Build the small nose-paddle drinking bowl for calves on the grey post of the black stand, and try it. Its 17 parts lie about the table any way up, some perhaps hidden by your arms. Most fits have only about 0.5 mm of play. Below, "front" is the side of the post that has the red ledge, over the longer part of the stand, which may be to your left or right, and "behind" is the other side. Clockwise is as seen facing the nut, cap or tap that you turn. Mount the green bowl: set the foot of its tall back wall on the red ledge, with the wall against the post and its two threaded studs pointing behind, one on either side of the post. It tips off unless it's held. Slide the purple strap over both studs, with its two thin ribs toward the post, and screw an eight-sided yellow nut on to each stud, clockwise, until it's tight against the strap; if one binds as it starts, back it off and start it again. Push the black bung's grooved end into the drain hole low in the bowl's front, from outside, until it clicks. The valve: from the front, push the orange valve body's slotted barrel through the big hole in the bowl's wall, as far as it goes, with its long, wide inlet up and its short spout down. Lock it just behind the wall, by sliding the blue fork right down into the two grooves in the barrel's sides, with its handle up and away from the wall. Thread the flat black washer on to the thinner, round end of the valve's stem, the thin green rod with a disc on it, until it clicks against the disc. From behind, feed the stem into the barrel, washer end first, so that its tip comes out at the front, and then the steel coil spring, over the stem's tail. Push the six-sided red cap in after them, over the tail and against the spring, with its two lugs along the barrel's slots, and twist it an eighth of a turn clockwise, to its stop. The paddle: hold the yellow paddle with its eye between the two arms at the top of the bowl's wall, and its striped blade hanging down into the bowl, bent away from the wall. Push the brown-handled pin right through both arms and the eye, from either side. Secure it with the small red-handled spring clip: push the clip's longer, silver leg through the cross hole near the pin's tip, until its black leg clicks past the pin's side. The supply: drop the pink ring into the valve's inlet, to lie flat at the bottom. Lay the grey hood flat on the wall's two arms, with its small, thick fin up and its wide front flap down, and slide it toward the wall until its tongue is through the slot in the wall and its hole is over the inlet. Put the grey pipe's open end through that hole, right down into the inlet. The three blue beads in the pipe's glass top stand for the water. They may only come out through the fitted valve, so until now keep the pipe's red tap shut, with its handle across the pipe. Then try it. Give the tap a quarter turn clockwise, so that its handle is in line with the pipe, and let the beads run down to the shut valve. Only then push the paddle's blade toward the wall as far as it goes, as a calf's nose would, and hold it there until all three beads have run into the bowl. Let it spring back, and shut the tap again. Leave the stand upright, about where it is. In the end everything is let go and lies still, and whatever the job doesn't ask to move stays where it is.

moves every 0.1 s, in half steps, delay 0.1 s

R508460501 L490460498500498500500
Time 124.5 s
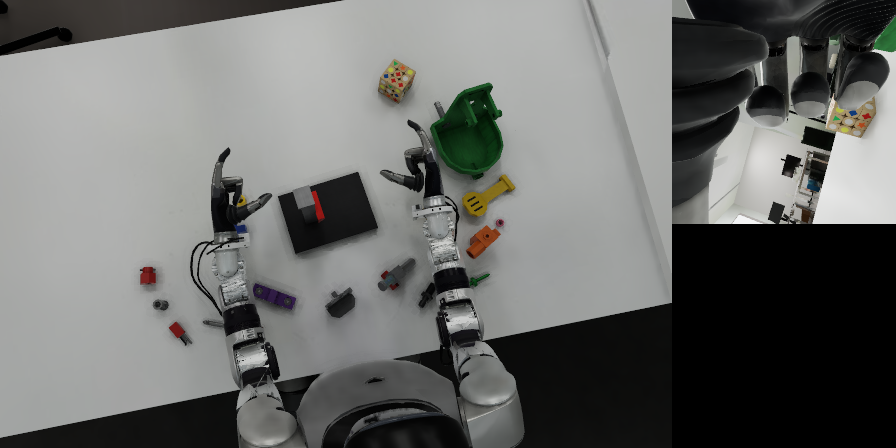C576 R533688335410496543457518411088e559687256 L468677320578475557438481576088e471686240

R518420503500504500500 L482420497500496500500
R533394506500508500500 L465392494500492502500
R545390508500512502500 L454388494500488502500
R559400511500514502500 L437398489500484502500
R567402510500514502500 L430402485502482502500
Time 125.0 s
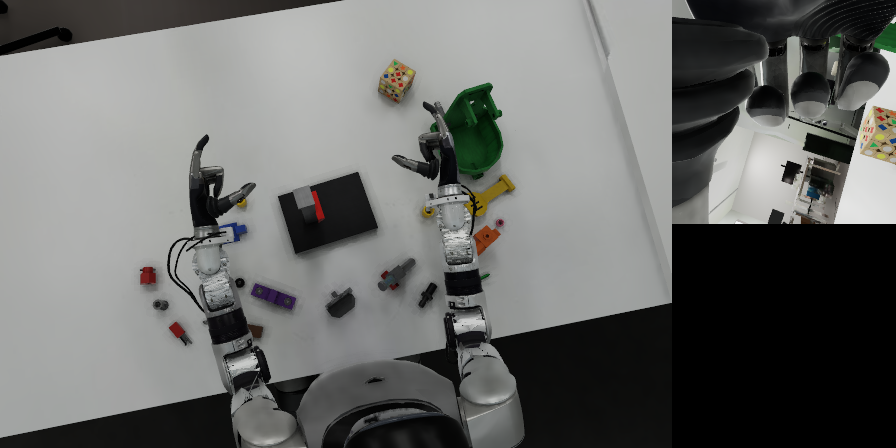C576 R538671336411497546454519413088e563686256 L463661319576478561435481574088e466685238

R577410510502516502500 L420410481502480502500
R584418507501518504500 L414414478502480502500
R590426506501518504500 L407422473504478503500
R595428505502518502500 L404428468503478505500
R589440502504518503500 L413440466503478505500
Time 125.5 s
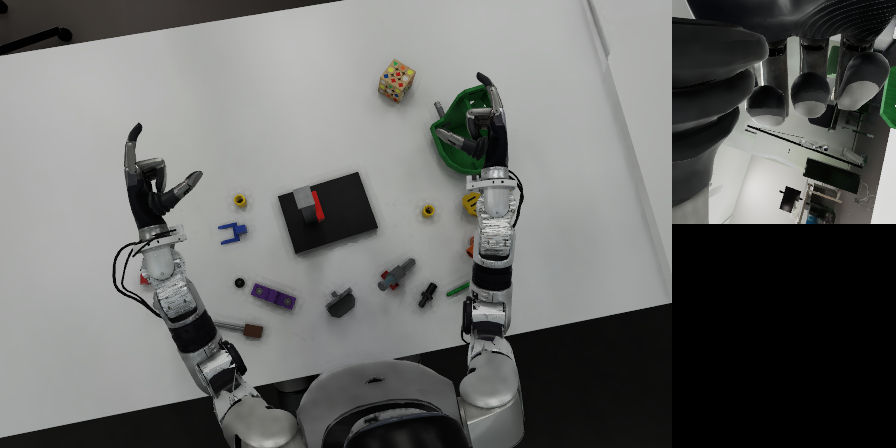C576 R555652339417496556444520419088e569681260 L445642315567480571426477563088e457678239

R582448498504516503500 L419450467503480505500
R572458497504514503500 L430458471504482503500
R574460495506514503500 L429460467505482505500
R578466494506514503500 L428462461507482507500
R577466492506514501500 L430464459506482509500
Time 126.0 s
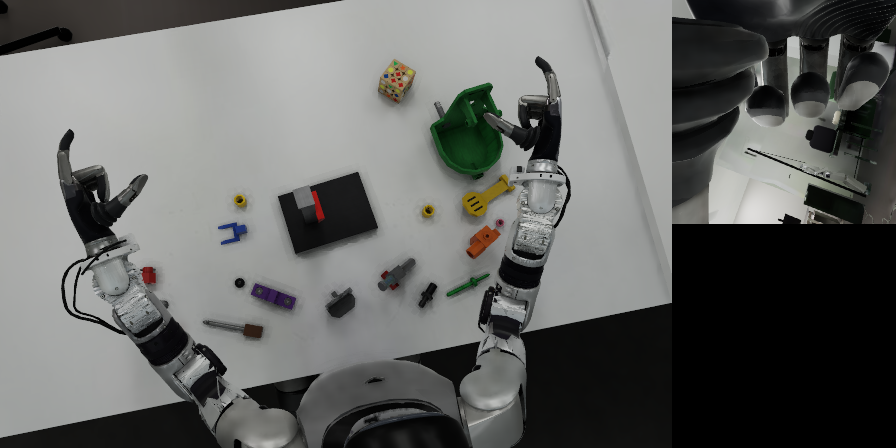C576 R571642338424494565436523427088e575675262 L430633309558481579420473553088e451672237

R577464488508512501500 L433466453506480511500
R578464484510512502500 L432468447506480513500
R576468483510512502500 L436472448506480513500
R575470477512512500500 L448476442507480518500
R574472473513512498500 L460480438508482522500
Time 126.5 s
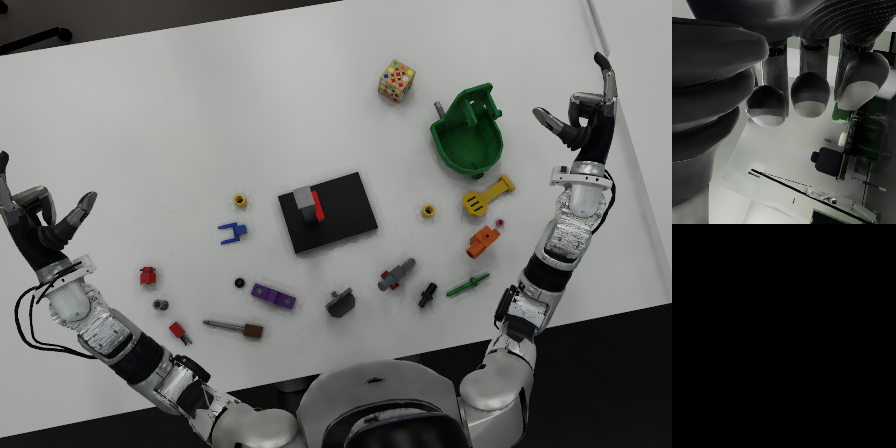C576 R586635336430491570430527434088e581672261 L417627299550482585417464542088e447669233

R570476472513510498500 L469482437508484524500
R551482479510508500500 L480480456507488519500
R539488477511506498500 L489484474504492511500
R532490471511504496500 L492488486503494507500
R532490471511502496500 L494490491
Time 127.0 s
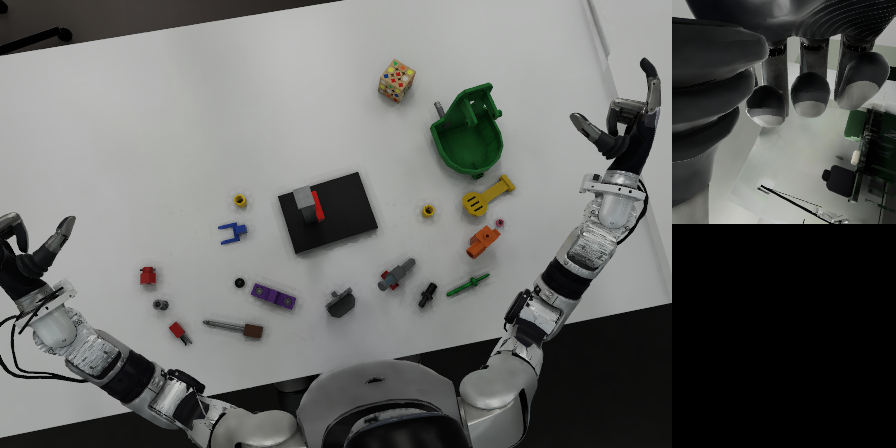C576 R596632331433487573428534440088e584670259 L413625291545484588418454534088e445669229

R527488472509502496500 L493492493
R524488478509502497500 L493494493
R522490480507502497500 L493492493
R520490481507502497500 L495494493
R520494481507504497500 L497498495
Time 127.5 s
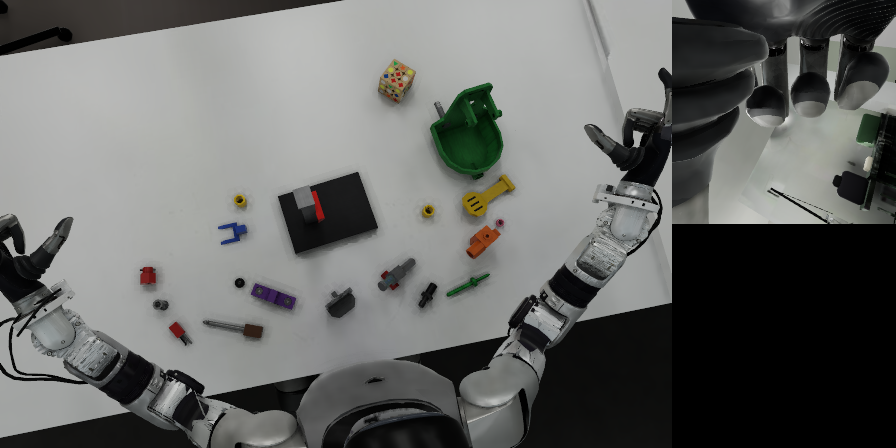C576 R600631327433485572429539442088e586671256 L412624290544485588419452533088e445669228

R520492481507504497500
R517492485
R512494490
R511496494
R509496496
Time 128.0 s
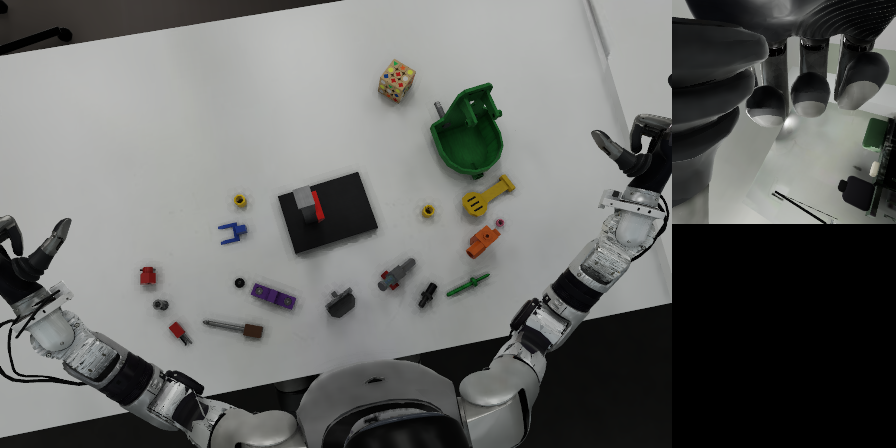C576 R602630325433484573429542444088e586672255 L412624290544485589418452532088e445669228

R509496496
R509496496
R509498497
R504500499
R502500498
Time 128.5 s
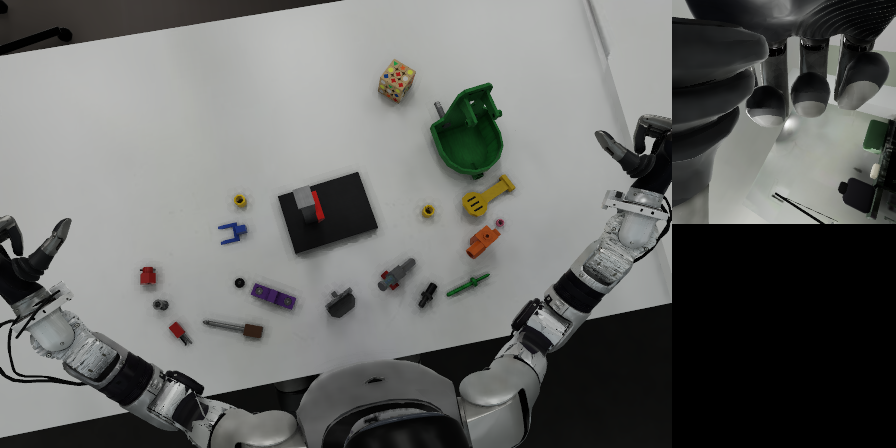C576 R603630324434483573428542445088e587672255 L412624290544485589418452532088e445669228

hold
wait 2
R484522497494492487494
R470544495488486476494
R459558493486480467492
R454562494484480465494
